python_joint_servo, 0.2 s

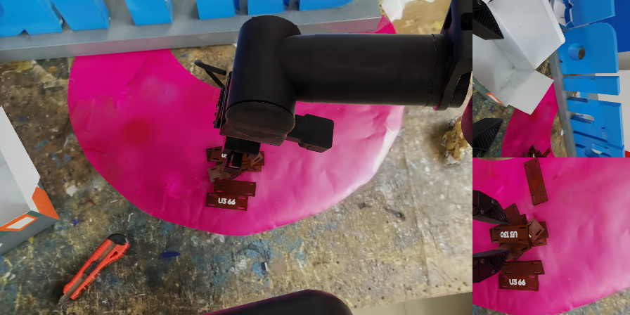R joints -87 -23 96 -97 94 -71 6, 398 -22 51, 5 18 -98, -95 30 0, 38. L joints 27 25 76 -151 9 73 -87, 262 446 297, 75 -31 -58, -38 -93 1, 103. Camera 148 -23 850, 29 -1 -96, -14 -99 -4
right.servo_j([-1.510, -0.396, 1.671, -1.686, 1.639, -1.242, 0.112])
right.gripper.move(0.038)
left.servo_j([0.469, 0.438, 1.329, -2.633, 0.155, 1.275, -1.511])
left.gripper.move(0.103)

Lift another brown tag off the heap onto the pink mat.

right.servo_j([-1.513, -0.381, 1.683, -1.652, 1.678, -1.229, 0.041])
right.gripper.move(0.040)
